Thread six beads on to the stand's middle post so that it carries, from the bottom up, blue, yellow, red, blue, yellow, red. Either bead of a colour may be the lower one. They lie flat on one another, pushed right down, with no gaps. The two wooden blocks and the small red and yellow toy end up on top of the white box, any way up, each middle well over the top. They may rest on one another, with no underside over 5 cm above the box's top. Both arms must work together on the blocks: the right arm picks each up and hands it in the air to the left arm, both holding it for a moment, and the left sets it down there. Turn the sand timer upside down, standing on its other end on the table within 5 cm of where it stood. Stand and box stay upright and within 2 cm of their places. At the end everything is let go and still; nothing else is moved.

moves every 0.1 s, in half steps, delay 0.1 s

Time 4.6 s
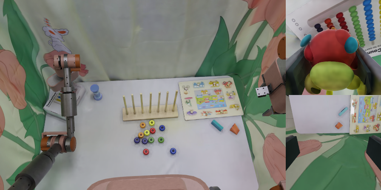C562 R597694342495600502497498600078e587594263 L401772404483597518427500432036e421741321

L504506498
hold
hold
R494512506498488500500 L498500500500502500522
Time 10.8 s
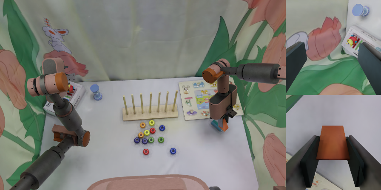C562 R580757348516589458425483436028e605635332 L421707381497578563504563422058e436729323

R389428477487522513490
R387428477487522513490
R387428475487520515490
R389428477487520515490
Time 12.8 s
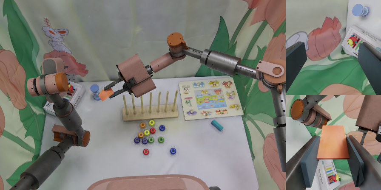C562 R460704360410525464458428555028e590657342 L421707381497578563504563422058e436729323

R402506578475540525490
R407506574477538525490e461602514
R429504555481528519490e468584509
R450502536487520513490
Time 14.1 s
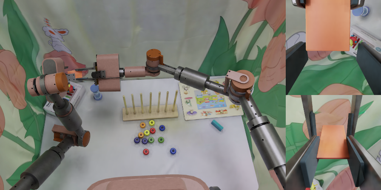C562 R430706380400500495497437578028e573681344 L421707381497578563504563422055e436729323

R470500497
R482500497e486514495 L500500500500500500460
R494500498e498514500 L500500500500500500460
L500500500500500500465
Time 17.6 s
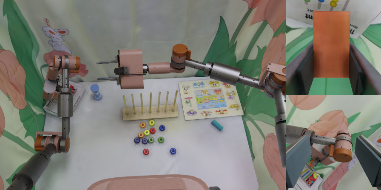C562 R454695376400499495497437578051e600673346 L379767391456590502498501400028e414743321

L500554498
L500536498
L500516500
L500504500
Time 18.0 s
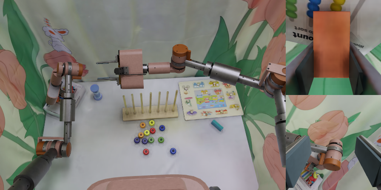C562 R454695376400499495497437578051e600673346 L379776391456590501498500400028e415747317

L502504500
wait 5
R520510493504492494500 L500504500500500500515
R541518484511482488500 L500504500500500500515
R571534473519470479500 L508482498500500500509
R592544466523462473500 L516458499
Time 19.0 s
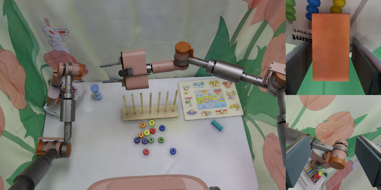C562 R459698373401506485485434574051e602669345 L380777391456590501498500400044e415747317

R606550465525458469500 L530428499502502498500
R610552463525456469500 L540408498504502498500
R610554467527456467500 L552398494519502489500
R609556469527456467500 L560396491531504481500
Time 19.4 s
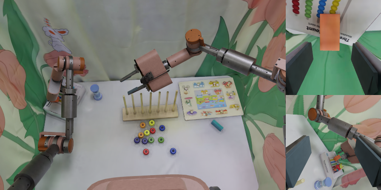C562 R481709365414531459450430551051e603660343 L386762390458591504497503400043e419742320

R607556471525456467500 L565396487537504478505
R607560475525454467500 L567398485537504478505
R609562479527454467500 L567398483535504478500
R607562483525454467500 L565398483535506478500e528476507
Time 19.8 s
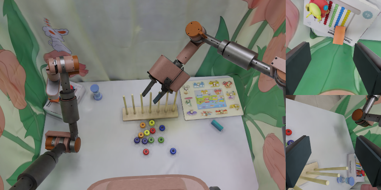C562 R504721359441558443423438516051e599654341 L399741387472592527497528404048e426739321

R607564487521460471500 L565398483537506478505e526474509
R607566489519466475500 L565396485537506478505
R608568493519470477500 L561402485533504479500
R606570497517472479500 L559408485531504481500
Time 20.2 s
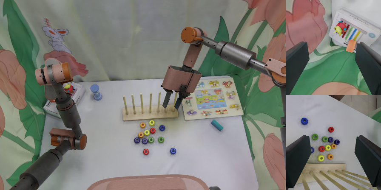C562 R526735356471576442413454484051e597651340 L412720383488585551500551414052e433734322

R606572503515472479493 L543434488523504485500
R606574505515472479493 L526454493516504491500
R604576509517472479495 L512478497508500496500
R604576513517472479500 L504492498
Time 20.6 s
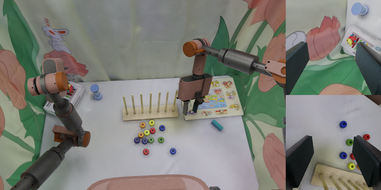C562 R547750357495585448413470461044e599649340 L420708381497578563504563422052e437730323

R601576515515474479500
R601576515515474479500
R595574514515474481495
R589568514513474483495
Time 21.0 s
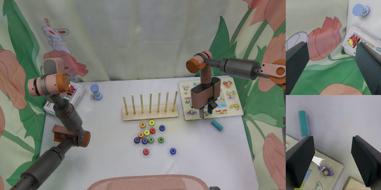C562 R568765361516590460419489442041e600650340 L421708381497577563504563423052e437729323

R568550511509482486500
R546534506506488490500
R522518503504494494500
R508506498e508506502
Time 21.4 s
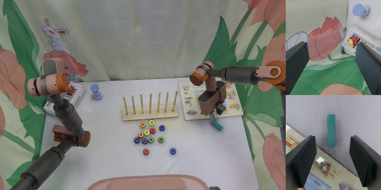C562 R581775363529590469427500432038e600651341 L421708381497577563504563423052e437729323

Re510506502
hold
hold
hold
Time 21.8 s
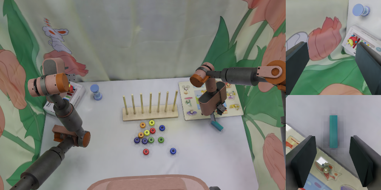C562 R581775363529591469427500432038e600653341 L421708381497577563504563423052e437729323

R500518500
R500536500
R502546496
R506546496500502500500
R506544492
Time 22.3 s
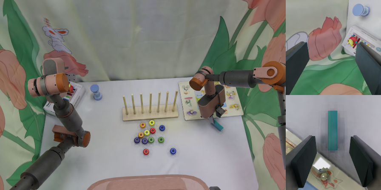C562 R581782362529590469427500432038e600657343 L421708381497577563504563423052e437729323

R506540492
R506536492
R506532492e512528507
R504518496e512518505
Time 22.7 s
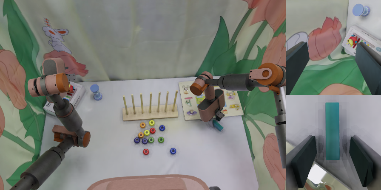C562 R582789361529590469426500432038e600661344 L421708381497577563504563423052e437729323

R500506498
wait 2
R500498500
R500494500
R500496500500500500462
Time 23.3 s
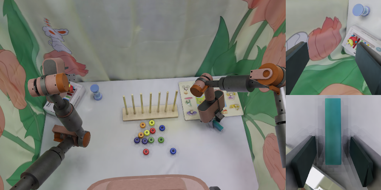C562 R583791361529590469426500432038e601663345 L421708381497577563504563423052e437729323

R500498500500500500462
R500500500500500500481
R500500500500500500486
R500500500500500500486
